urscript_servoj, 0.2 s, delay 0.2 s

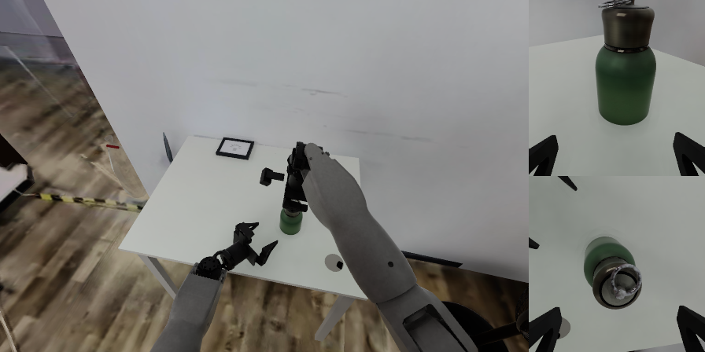R joints -26 -6 26 88 80 -38 97, 633 -42 187, 22 6 -97, 96 -21 20, 89. L joints 1 13 -16 -78 7 -7 37, 585 45 56, 62 -77 -16, -78 -63 0, 89. Torso joints -231. Base. Camera 154 61 807, 67 -2 -74, -4 -100 0
servoj([-0.4601, -0.1072, 0.4551, 1.5304, 1.4050, -0.6622, 1.7006]) # right
rq_move(2) # right
servoj([0.0111, 0.2235, -0.2773, -1.3651, 0.1262, -0.1222, 0.6438]) # left
rq_move(2) # left
set_torso([-0.231])
set_base([0.000, 0.000, 0.0000])

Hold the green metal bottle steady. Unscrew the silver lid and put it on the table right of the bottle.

servoj([-0.5683, -0.1657, 0.6014, 1.3742, 1.2444, -0.7244, 1.7398]) # right
rq_move(38) # right
servoj([0.0817, 0.1585, -0.3247, -1.2644, 0.0938, -0.1378, 0.6205]) # left
